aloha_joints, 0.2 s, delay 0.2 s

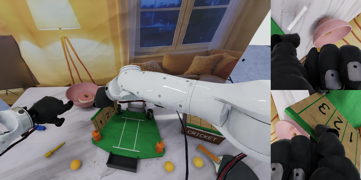R joints -15 -85 -8 -57 -48 -27 7, 541 134 160, 24 -9 -97, -51 -86 -5, 4, tips -46 -122 187, -37 -133 191, -50 -116 104, -25 -109 113, -14 -106 107. L joints 86 -12 -61 -115 46 4 -10, 464 294 195, 26 -14 -96, 95 -11 28, 31, tips -23 118 209, -10 147 209, -23 116 122, -2 109 119, 11 106 111. Camera 164 -9 619, 72 1 -69, 0 -100 -2
[1.496, -0.211, -1.064, -2.003, 0.810, 0.076, -0.180, 0.33, -0.023, 0.118, 0.209, -0.010, 0.147, 0.209, -0.023, 0.116, 0.122, -0.002, 0.109, 0.119, 0.011, 0.106, 0.111, -0.255, -1.486, -0.140, -0.994, -0.843, -0.477, 0.131, 0.04, -0.046, -0.122, 0.187, -0.037, -0.133, 0.191, -0.050, -0.116, 0.104, -0.025, -0.109, 0.113, -0.014, -0.106, 0.107]

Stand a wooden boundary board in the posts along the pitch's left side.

[1.496, -0.211, -1.064, -2.003, 0.810, 0.076, -0.180, 0.35, -0.023, 0.118, 0.209, -0.009, 0.146, 0.209, -0.023, 0.116, 0.122, -0.002, 0.110, 0.119, 0.011, 0.106, 0.111, -0.274, -1.500, -0.151, -0.970, -0.858, -0.470, 0.110, 0.00, -0.047, -0.122, 0.186, -0.038, -0.133, 0.191, -0.050, -0.116, 0.104, -0.025, -0.109, 0.113, -0.014, -0.106, 0.107]
